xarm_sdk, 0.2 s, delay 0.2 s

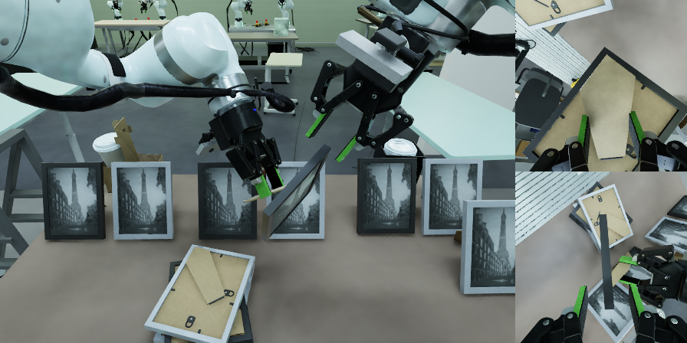R 322 -58 364, 2 49 -87, 56 71 41, 52. L 389 19 233, -51 -41 -76, 81 -53 -26, 49. Camera -68 47 565, 84 0 -54, 0 -100 0
right.set_servo_cartesian([322.1, -58.4, 364.1, 154.6, -15.2, 148.8])
right.set_gripper_position(494)
left.set_servo_cartesian([389.3, 19.4, 232.6, -160.9, 36.7, 68.5])
left.set_gripper_position(466)

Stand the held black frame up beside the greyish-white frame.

right.set_servo_cartesian([321.9, -58.1, 364.2, 154.5, -15.2, 148.9])
right.set_gripper_position(496)
left.set_servo_cartesian([388.4, 17.8, 234.8, -161.1, 37.1, 68.3])
left.set_gripper_position(84)
